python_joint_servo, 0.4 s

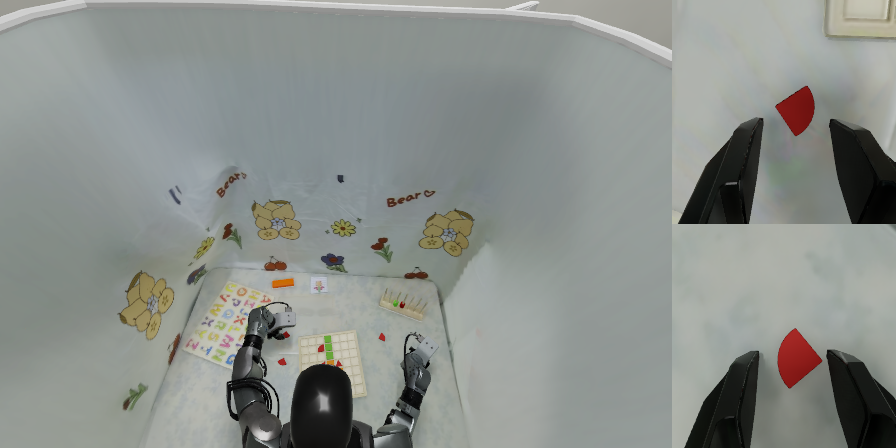R joints -31 -11 -35 1 39 66 -42, 288 -325 11, 41 -44 -79, -73 -68 0, 37. L joints -69 43 -47 55 2 7 -74, 349 185 29, 5 -33 -94, -99 -16 1, 37. Camera -47 -3 1096, 66 1 -75, 3 -100 2
right.servo_j([-0.539, -0.196, -0.610, 0.013, 0.682, 1.145, -0.732])
right.gripper.move(0.037)
left.servo_j([-1.209, 0.746, -0.814, 0.957, 0.042, 0.114, -1.295])
left.gripper.move(0.037)

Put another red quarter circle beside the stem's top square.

right.servo_j([-0.531, -0.193, -0.617, -0.002, 0.688, 1.158, -0.733])
right.gripper.move(0.018)
left.gripper.move(0.038)
